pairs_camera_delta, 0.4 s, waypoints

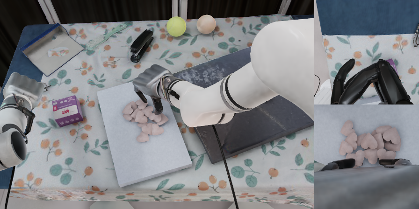R -15 4 785, -10 71 69, -60 -60 53, 43, tips -14 93 126, -24 129 141, -27 82 85, -45 82 84, -55 84 62. L -338 19 756, -4 61 79, 7 -79 61, 50, tips 31 88 123, 48 129 135, 39 81 78, 58 80 75, 65 81 53. Camera 740, -7 -50 -86

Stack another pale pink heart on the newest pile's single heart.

R: position x=+14 y=+18 z=-7 rotation rx=+0.2 ry=+0.4 rz=+0.9 grip=+8 middle middle_x=+0 middle_y=+0 middle_z=+0 | L: position x=+0 y=+0 z=+0 rotation rx=+0.0 ry=+0.0 rz=+0.1 grip=+6 thumb thumb_x=+0 thumb_y=+0 thumb_z=+0 index index_x=+0 index_y=+0 index_z=+0
